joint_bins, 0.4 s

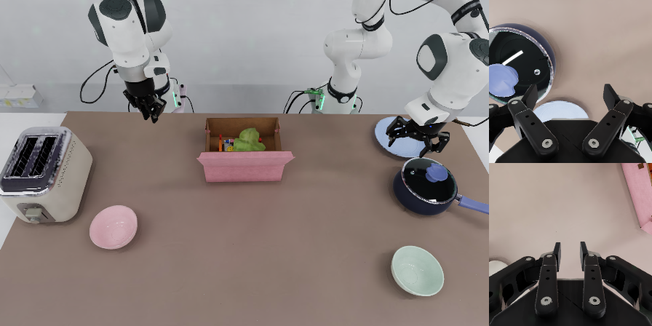R joints 52 -35 -34 -139 -19 108 -123, 384 -313 202, 0 -1 -100, 44 90 -1, 28. L joints -2 -10 4 -125 -2 113 30, 488 453 184, -2 -4 -100, -41 -91 5, 88. Camera 1052 -32 900, -58 1 -81, 0 100 2

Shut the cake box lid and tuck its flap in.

128 128 128 128 128 128 128 82 134 142 137 141 127 130 155 255
